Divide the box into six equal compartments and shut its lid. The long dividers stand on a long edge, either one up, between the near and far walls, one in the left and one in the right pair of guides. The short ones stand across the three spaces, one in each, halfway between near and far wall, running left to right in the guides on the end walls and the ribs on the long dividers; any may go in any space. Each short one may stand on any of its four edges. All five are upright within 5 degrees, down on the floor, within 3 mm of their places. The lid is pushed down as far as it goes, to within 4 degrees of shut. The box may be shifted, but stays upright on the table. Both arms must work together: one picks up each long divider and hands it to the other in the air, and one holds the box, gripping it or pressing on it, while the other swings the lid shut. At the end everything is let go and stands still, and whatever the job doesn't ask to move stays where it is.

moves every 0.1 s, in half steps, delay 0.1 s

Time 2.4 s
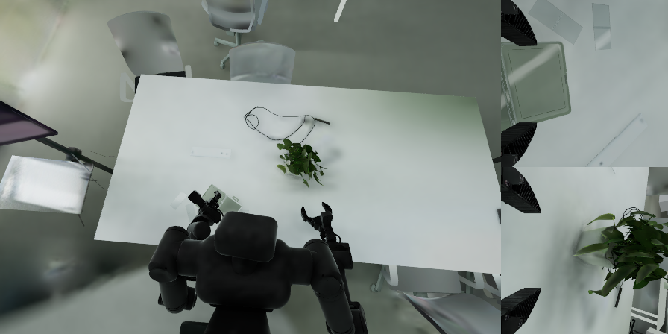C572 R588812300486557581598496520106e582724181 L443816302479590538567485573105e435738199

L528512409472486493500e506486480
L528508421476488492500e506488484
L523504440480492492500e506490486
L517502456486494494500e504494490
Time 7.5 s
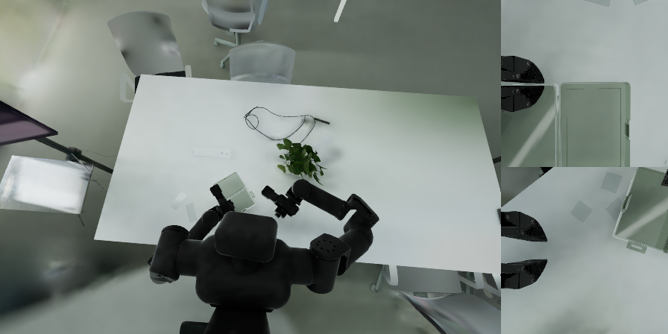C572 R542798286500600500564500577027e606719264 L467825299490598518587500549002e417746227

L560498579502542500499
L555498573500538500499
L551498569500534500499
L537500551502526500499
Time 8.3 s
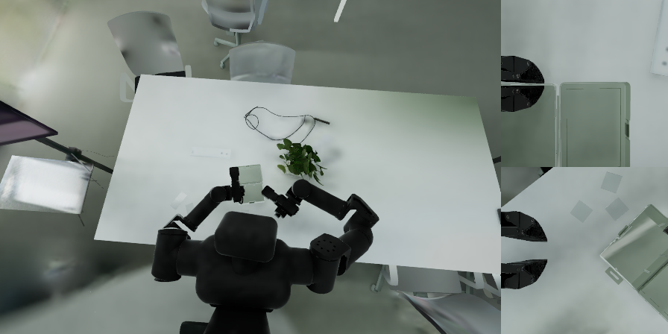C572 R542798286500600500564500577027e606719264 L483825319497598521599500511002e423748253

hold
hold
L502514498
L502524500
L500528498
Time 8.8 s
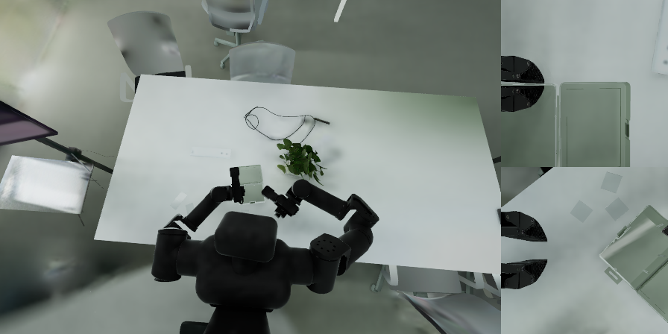C572 R542798286500600500564500577027e606719264 L483827319497598521599500511002e424748254

L502528500
L502522500
L502514500
L500506502500500500519e492496512
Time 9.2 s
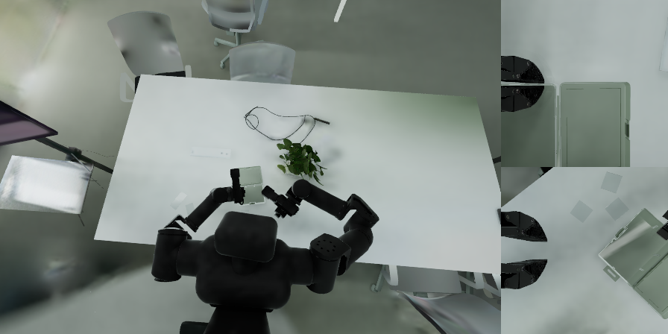C572 R542798286500600500564500577027e606719264 L483831319498598521599500511002e424748254

L498504500500500500519e490496512
L496502502500500500515
L498502500500500500506
L498482500
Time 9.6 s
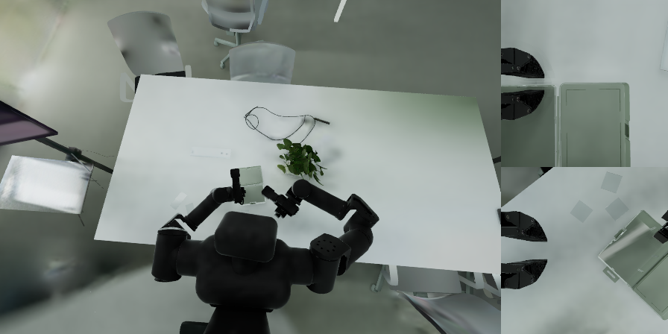C572 R542798286500600500564500577027e606719264 L484832319498598521599500511019e423748255

L498462500
L500448502
L498446500
L498468500
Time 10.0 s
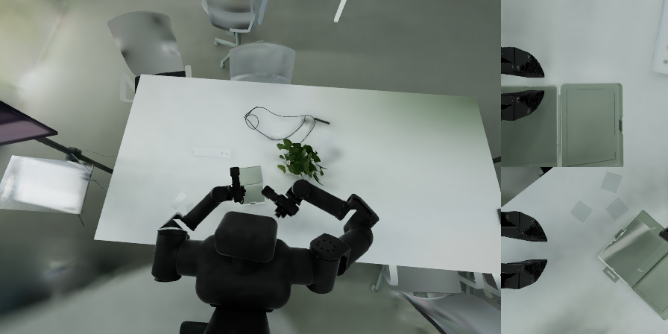C572 R542798286500600500564500577027e606719264 L484824319498598521599500511020e422747255

L498490500
hold
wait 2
R480498506500508508500 L476502488498498500500
R462494513500516516500 L456500477496494500500
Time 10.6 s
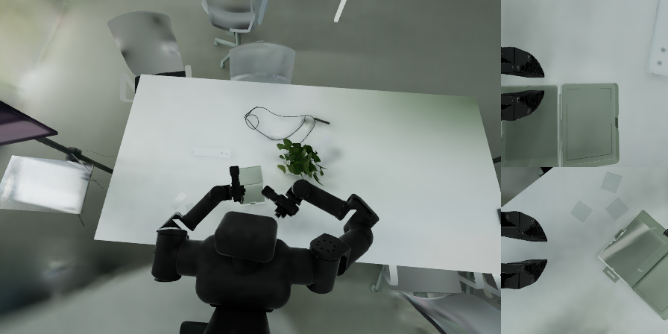C572 R541798286499600500565501576027e606719263 L483821319498598521599500511020e420747254

R438490521503526528500 L423502460492490498509
R421488528503534536500e513502474 L405500448492488498509
R413486530501540540500e511506468 L387500444492486500514
R413484532503540540500 L389500440490486496510
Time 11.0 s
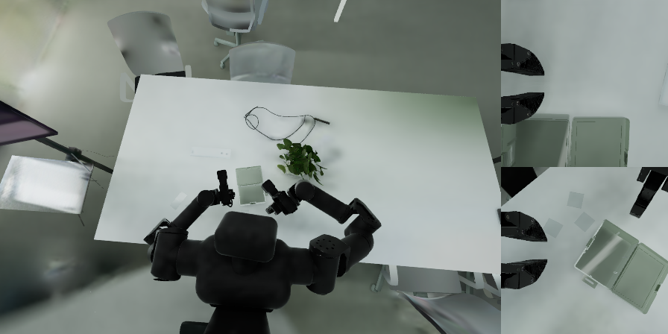C572 R527796291477597504577516561027e607721258 L467821310498599516598500518028e408743246

R409486530503542540500 L383500438490486498513
R408486526501540540500 L381500438490486500509
R412488522501538538500 L385500438490486498512
R418488522501536536500 L383500438490486498509e419414462
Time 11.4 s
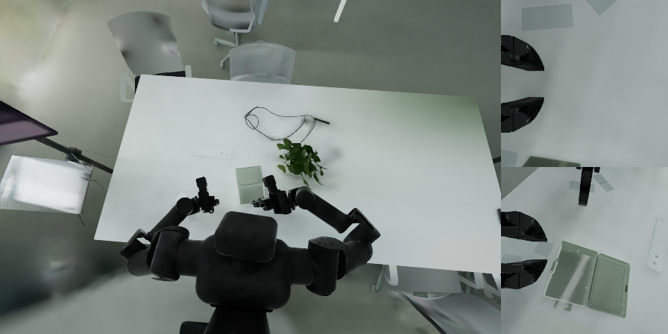C572 R508792299453587517585538537027e607726249 L444821298499600508596499528042e391732235

R438492511499526528500 L383500438490486500512e427412467
R458496507498516518500 L387502440492488500508
R480498504500508508500 L413512452492490500508
R492500500 L429522461494492502505
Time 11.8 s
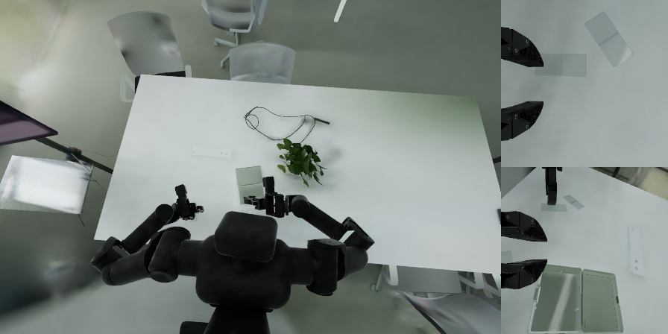C572 R497791302443578526582552524027e604731243 L422821287500600502593499536054e378716229

L466516481
L484506492
hold
hold
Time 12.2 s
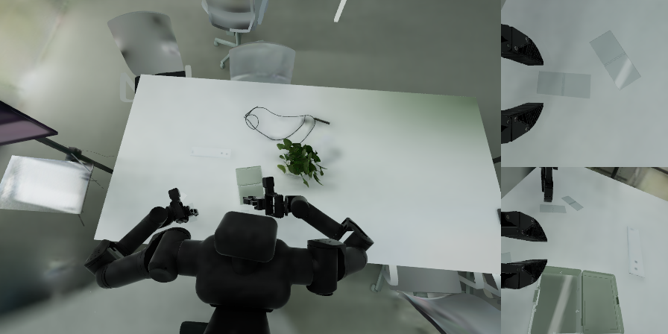C572 R496791302442577526582553523027e603731242 L415824283500600500592500539058e376712228

hold
L498520502500506500500
L498542500500510500500
L500548498498510500500
L502546498498510498500
L502538502
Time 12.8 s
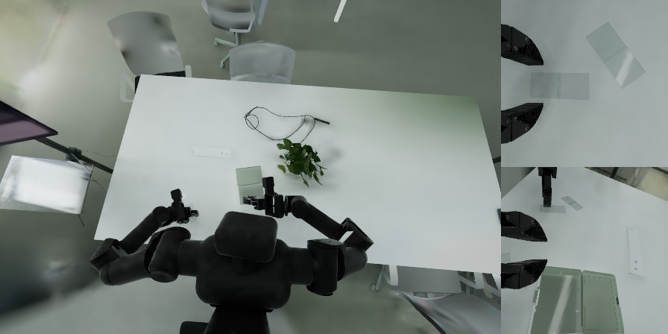C572 R496791302442577526582553523027e603731242 L414831283500600500595500533058e378716230

L502534500
L506524498
L504514498
L504510500
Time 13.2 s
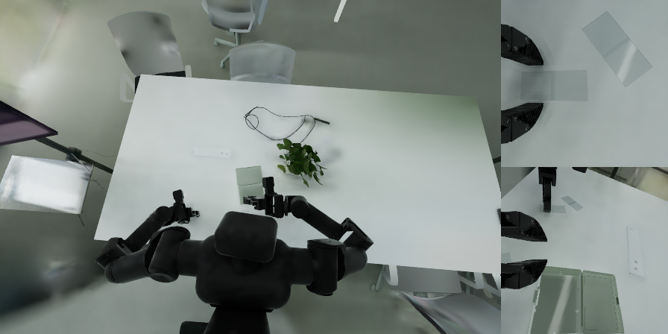C572 R496791302442577526582553523027e603731242 L414837283500600500595500531058e380719231

L504508500
L504506500
L504506500
L504506498
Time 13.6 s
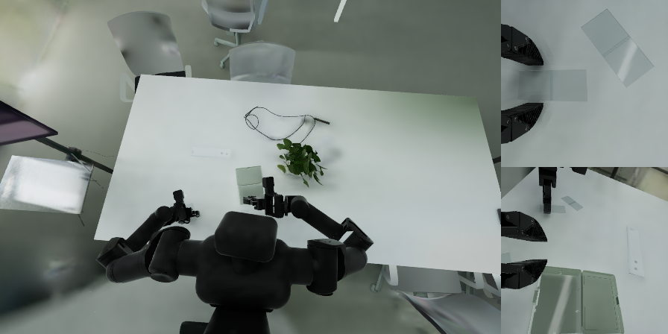C572 R496791302442577526582553523027e603731242 L414838283500600500595500531058e381720231

L504502498
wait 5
L502502500
L502504500
L502502500500500500493
L500500498500500500492
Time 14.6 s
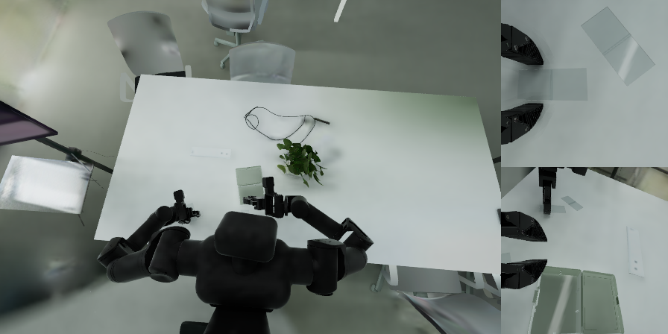C572 R496791302442577526582553523027e603731242 L415839283500600500595500531059e381721231

L500498500500498500480
L502496500500498500482
L502498498500500500487
L500498498500500500492
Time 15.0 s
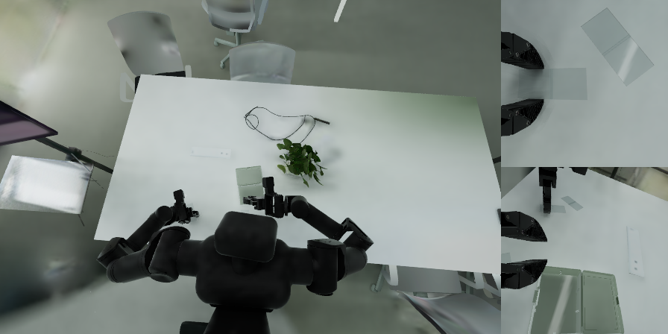C572 R496791302442577526582553523027e603731242 L415838283500600500595500531046e381720231

L500482500500500500492
L498468500502500500493
L494478504
L494492500
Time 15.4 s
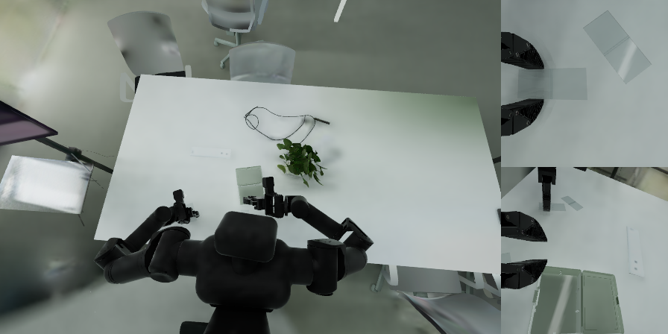C572 R496791302442577526582553523027e603731242 L415835283501600500595499531046e379718230

L496498500
L496498502
L496498502
L496498502
L496500502
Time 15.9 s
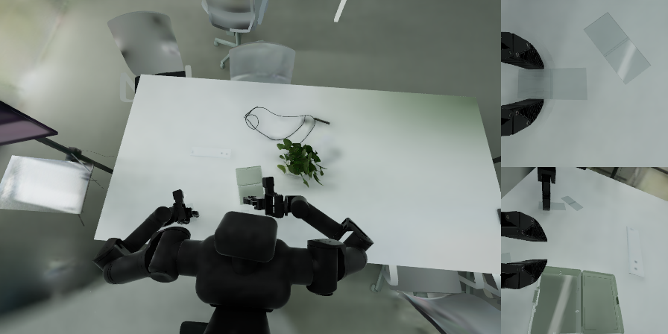C572 R496791302442577526582553523027e603731242 L415834283501600500595499531046e379718230

hold
hold
R482504512 L504484502
R464506523500498502500 L508466504500500496490
R457506527 L534452515506500484490
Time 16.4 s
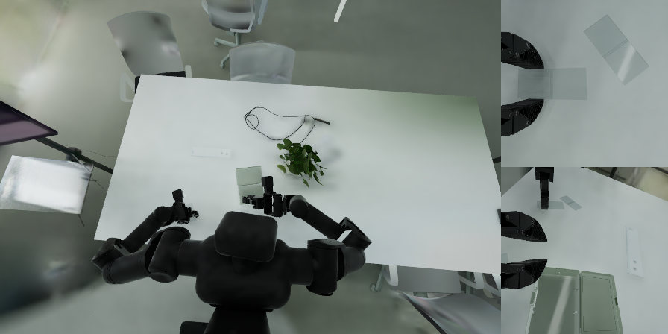C572 R494791304442577526582553523027e601733244 L416832283501600500595499531046e378717230

R459508527502496500500 L554444523509502474490
R456508525 L583446532511502460490
R456508525502496500500 L599452540515502452490
R457508527 L607456544517504448490
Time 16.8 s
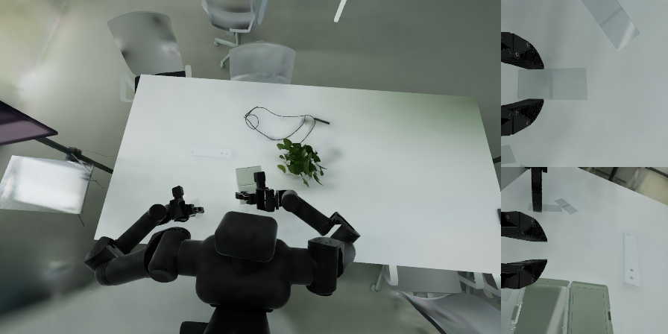C572 R485793309441577526581553525027e593737250 L430821289525597507592474530046e376712230

R457508527502496500500 L611458542515504448490
R456508525 L609458546515502448490
R456508525502496500500 L611456546515502448490
R474504515 L605460542515502452490
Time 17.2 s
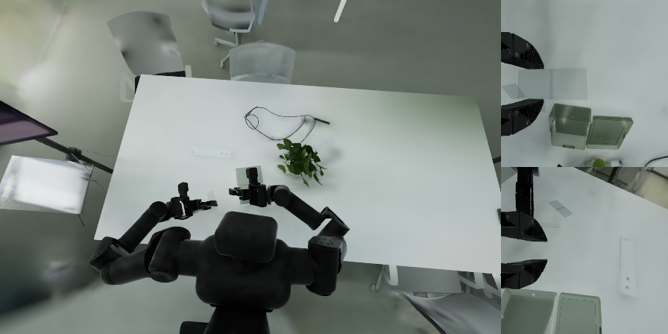C572 R476794315441576526580553527027e585739255 L453812298560578517575437522046e378717231

R492502504 L599462540515502454490e542556509
L573474529509502466490
L548484521506500478490
L524492512504500490490
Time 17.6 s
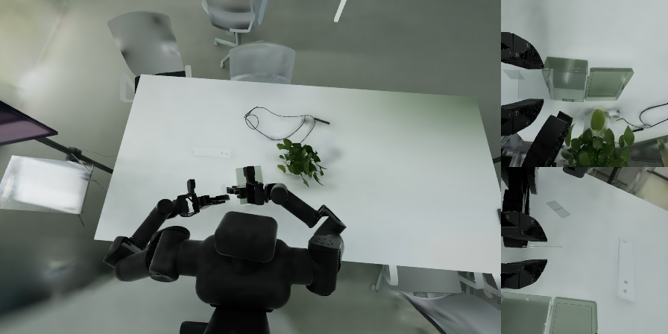C572 R474794317441576526580553528027e583740257 L471805305580556522553417515046e385726232

L510498502
hold
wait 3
R490508506
R482518512
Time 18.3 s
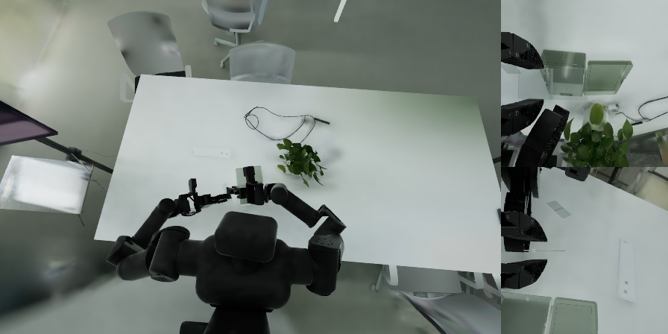C572 R474795317441576526580553528027e582740258 L473804306582553523551415514046e386727233

R478520510500500502493
R482522510500500500493
R484522508498500500490
R482520508500500500494
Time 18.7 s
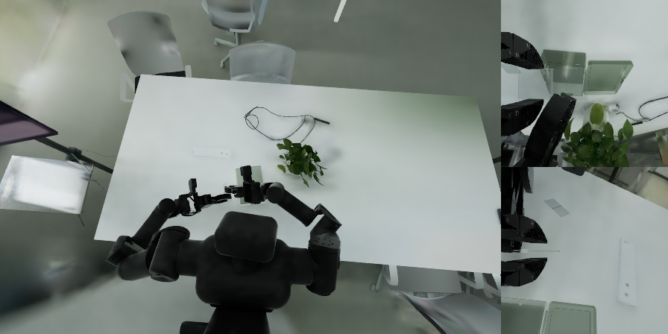C572 R470799319440576525580553529021e578741259 L473804306582553523551415514046e386727233

R490512506500500500481
R496502500500500500483
R500498502500502500491
hold
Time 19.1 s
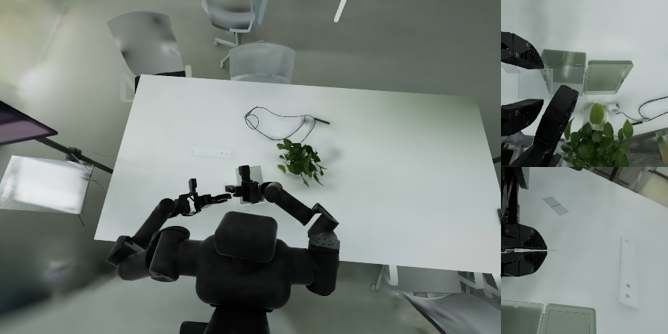C572 R468801320441576526580553529002e576741260 L473804306582553523551415514046e386727233

hold
hold
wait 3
L500500500500500500519
L498500500500500500519
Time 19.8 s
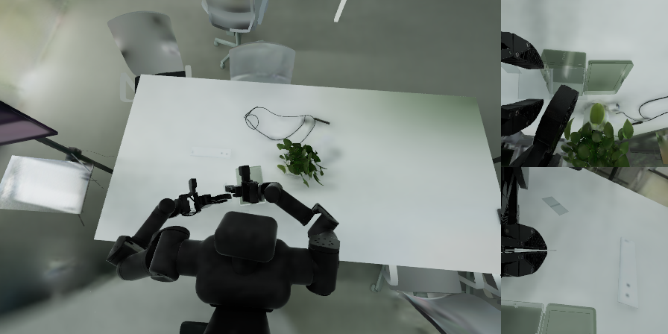C572 R468801320441576526580553528002e576741260 L473804306582553522551415514047e386727233

L488492496500500500515
L478486492500500500506
R516508502500502492499 L454482491500504504500
R530512503502504484499 L438482489502508510500
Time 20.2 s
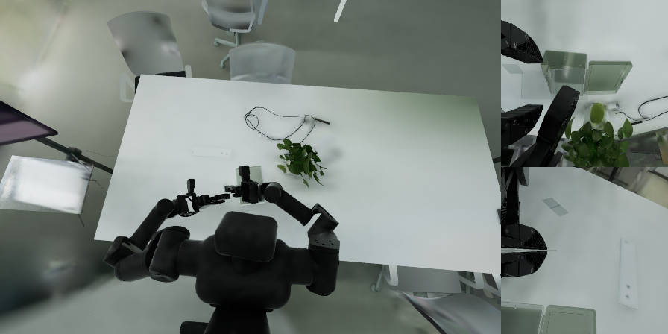C572 R469801319441577526581552528002e576741260 L470802305582553522551415514063e384724233

R552518505503510470499 L416498496504516522500
R570526505503512460499 L404512494507524530500
R574528503501512458499 L390524502509530538500
R578528502503514456499 L386530502509532542500
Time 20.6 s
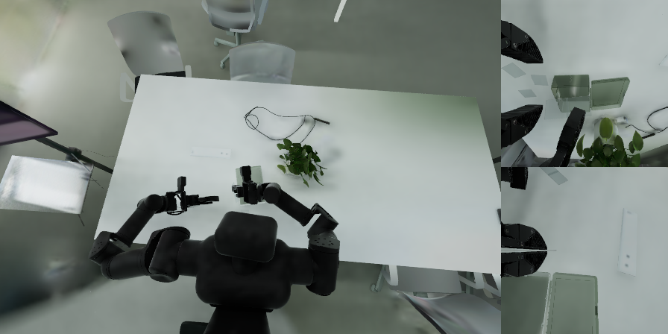C572 R481806321464588531593531522002e576742260 L452804303574566513567425503063e376714237

R568528505503512460499 L386530504509534542500
R558532503501510466499 L388530500507534542500
R540534501502508478499 L388530504509534544500
R524534502502504486499 L388530502509534544500
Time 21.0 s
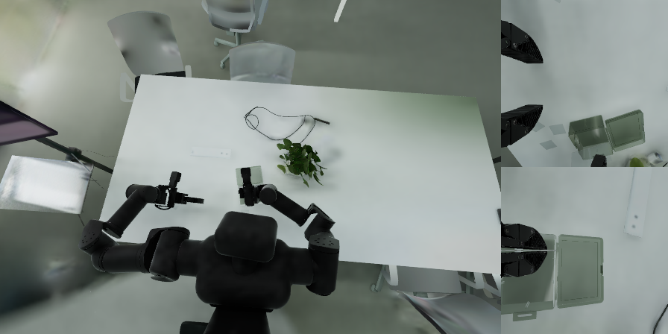C572 R495812322491593535599505513002e573742260 L427811303551586502585451480063e372706245

R510522498500500494499 L392530500507534542500
R504510498 L392530500507534542500
L396530500507534540495
R504502500 L400530498507532538495
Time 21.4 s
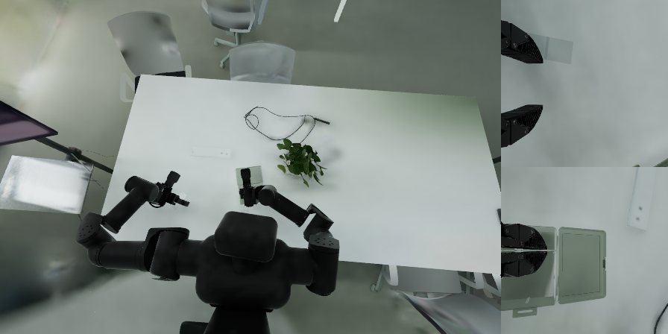C572 R496815322494593535599502513002e572743260 L403818303520598498588481456063e371703249

R504502500 L422534496505524530500
R504502500 L444538497502518522500
R504502500e506494510 L474524499500510510500
Re504494510 L498508498
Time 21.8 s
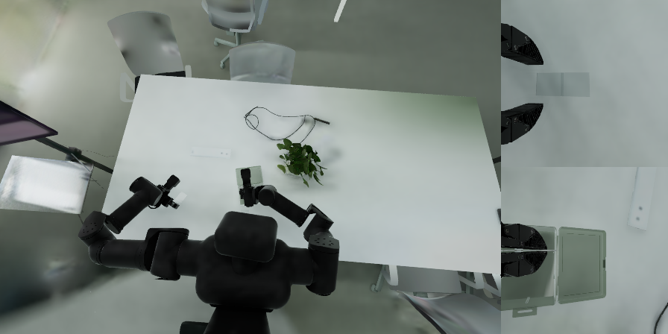C572 R496815322494593535599501513002e572743260 L388825303500600500581500441059e371704251

hold
hold
hold
hold
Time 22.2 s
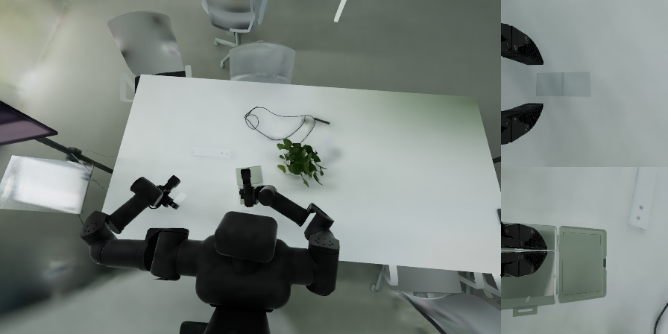C572 R497815322495593535599501513002e573742261 L388825303500600500581500441059e372705251

R502502504 L500526500
R504504506500502498499 L502554500
R502510504 L506560496
R498512502 L504552500
R496514500 L500530502
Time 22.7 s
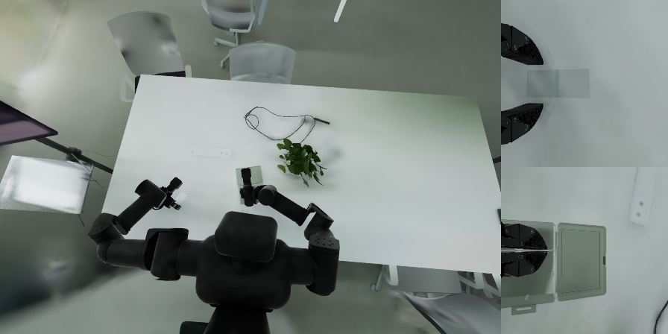C572 R498817323496593535599500512002e572742261 L388835302500600499581500441059e375711251

R496514500 L502516500
R496512500 L500508504
R496512500 L502506502
R496512500 L502506500
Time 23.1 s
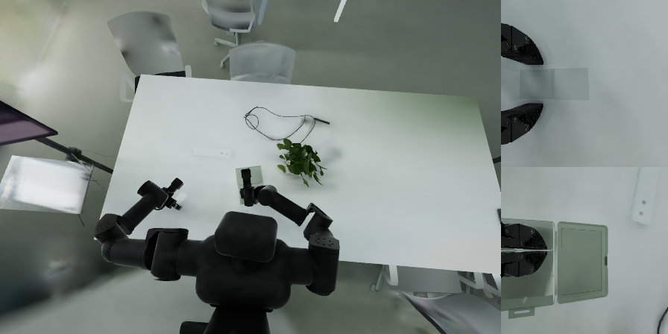C572 R497820323496593535599500512002e572742261 L388838303500600499581500441059e377714251

R496510500 L500506500
R498506498502500502499e508496504 L502502500502500500492
R498504496506500502499e512498498 L500498502502500500492
R500502494508500502499 L500498502500500500480
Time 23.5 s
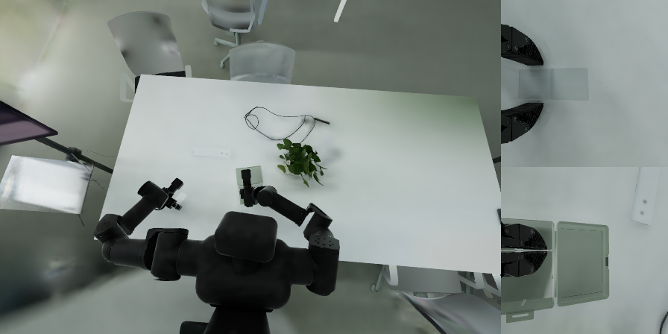C572 R497821323496593537599500511002e572742261 L388839303500600500581500441056e377714251

R498502490508500502499 L500498502500500500483
R498502490 L500496500500500500488
R496502492 L498496498500500500492
L498482498500500500492
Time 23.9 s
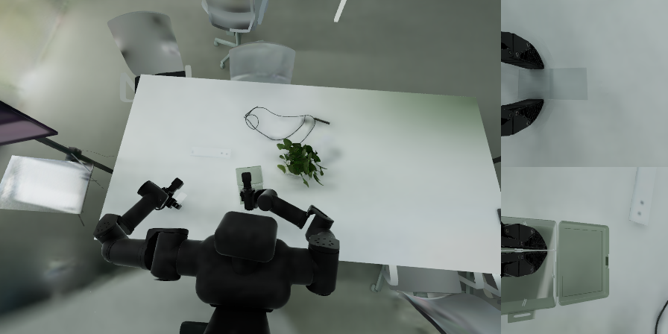C572 R497822322496591541599500511002e573742259 L388838303500600500581500441046e376714251

L498468500500500500492
L496476502
L498492502
hold
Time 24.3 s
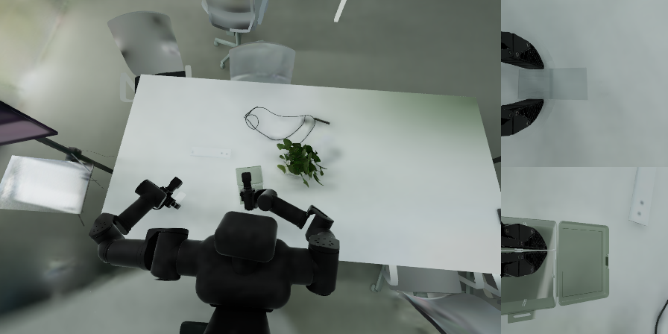C572 R497822322495591541599500511002e573742259 L388834303500600500581500441046e375711251

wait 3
R500502502 L504484500
R500506504 L508468502500498498490
R502514504 L532454509496492486490
R500516502 L556446511492488478490
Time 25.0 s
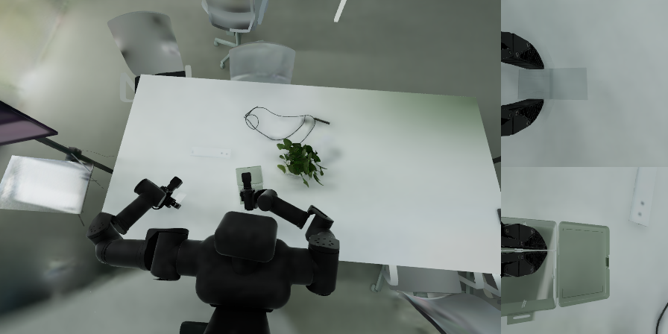C572 R497823322495591541599500511002e573743259 L391830302503600498582497442046e374709251

R500520500 L586450520489484468490
R498524500 L609456528489480460490
R500526500 L621460528487476456490
R500524500 L621462528485476456490
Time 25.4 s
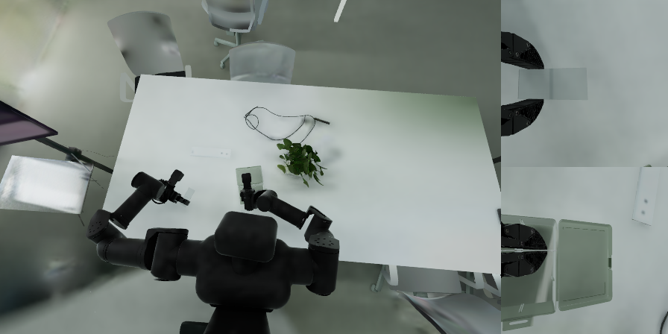C572 R497827323495591541599500511002e572743259 L410821305529595491584470455046e375710253

R500518500 L621462530485476456490
R500510498 L623462530485476456490
R500504498500500500519 L621462528485476456490
R500502500500500500519 L623460526485476456490
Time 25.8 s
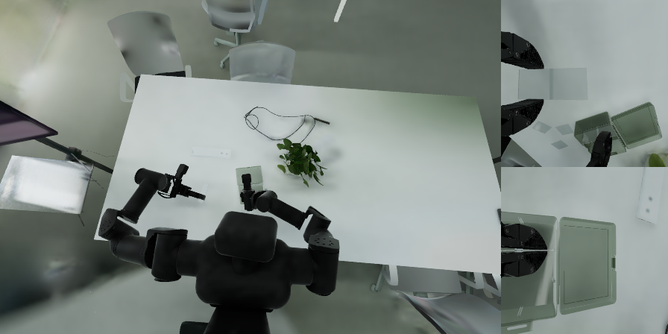C572 R497830323495591541599500511003e571743259 L436813309559580488576440475046e381719257

R500502500498500500515 L612464524485478458490
R500500500498500500506 L604468524487480460490
R500484502 L576476518489484472490e522520510
R500466502 L550484511494490482490e510508508
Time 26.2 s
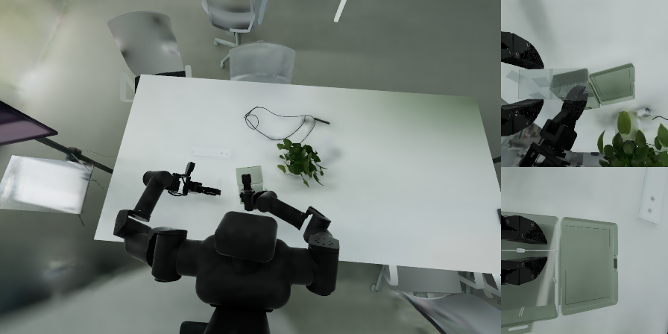C572 R497830322495592540599500512020e571743259 L459805313581558491557418492046e389727259

R494452506502502504500 L518496508498496494490
R488444506502502506500 L506500502
R468434505500504520500e518494502
R448426505501506532500
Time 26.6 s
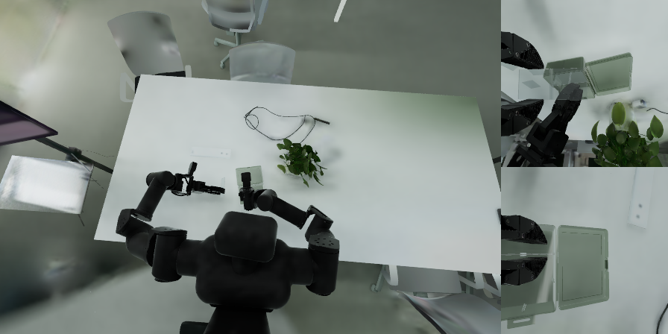C572 R494820322491591540599505510020e573743259 L464804314584553493553415496046e390728260

R430422509501510540500
R414420508501510548500
R416426506501510548500 Le492490506
R424432503499510544500 Le490488506
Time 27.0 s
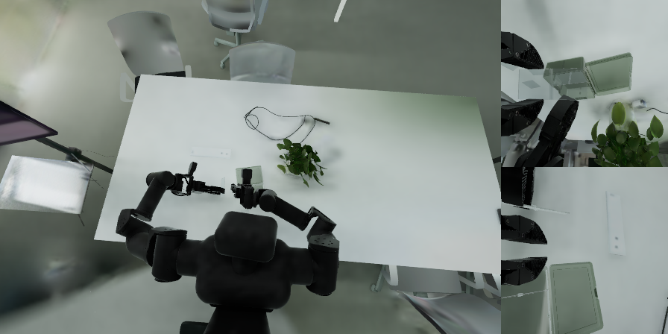C572 R479804324467584543594535505020e575743257 L464804314585553493553415496046e390728260

R446452501499508530505 L496502500
R464468501500506520505
R482484500500502510500
R496496500
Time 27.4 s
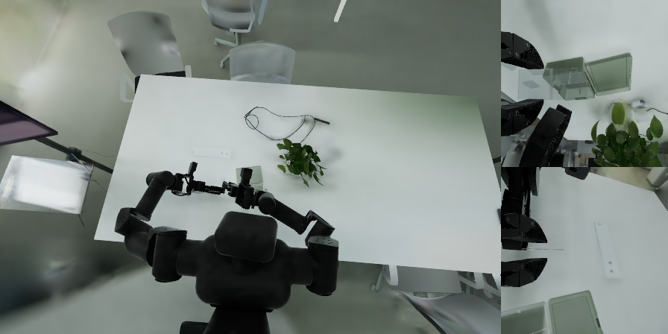C572 R469795324453576545585553500024e573745253 L464804314584553493553415496046e389727261

hold
hold
hold
hold
